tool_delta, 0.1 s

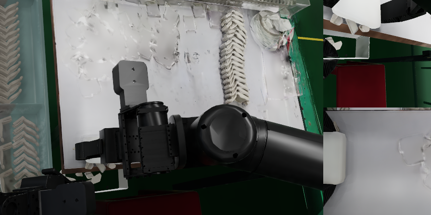R 207 695 138, -2 100 9, 99 1 15, 72. L 191 739 63, 75 64 18, 16 9 -98, 2. Camera 697, 41 86 30, 90 -43 0

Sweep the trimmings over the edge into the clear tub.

R491500500500499500460 L500500500500500500498
